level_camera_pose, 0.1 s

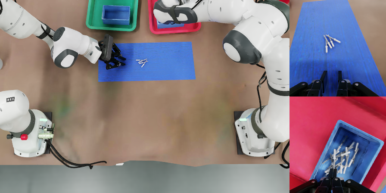R 93 1219 705, 2 100 3, 54 2 -84, 3. L -126 1240 472, 69 72 -7, -11 0 -99, 24. Camera 1257, -1 97 23, 100 1 0
R523805426502600503554502416003 L469810368569572493489500401024

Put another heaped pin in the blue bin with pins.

R523803425501600500553500415000
